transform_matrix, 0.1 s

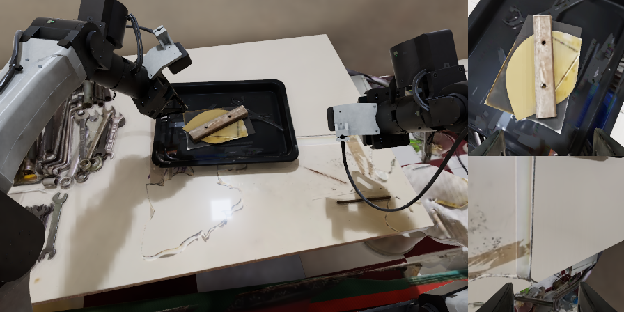R 354 -291 169, 56 -1 -83, 83 -2 56, 40. L 474 69 176, 22 -59 -78, -93 -37 2, 55. Camera 48 28 614, 52 -10 -85, -18 -98 1
right matrix: 0.019 0.829 0.559 0.354 1.000 -0.015 -0.012 -0.291 -0.002 0.560 -0.829 0.169; gripper: 0.040
left matrix: 0.294 -0.930 0.220 0.474 -0.718 -0.366 -0.592 0.069 0.631 0.016 -0.776 0.176; gripper: 0.055

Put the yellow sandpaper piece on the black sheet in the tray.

done
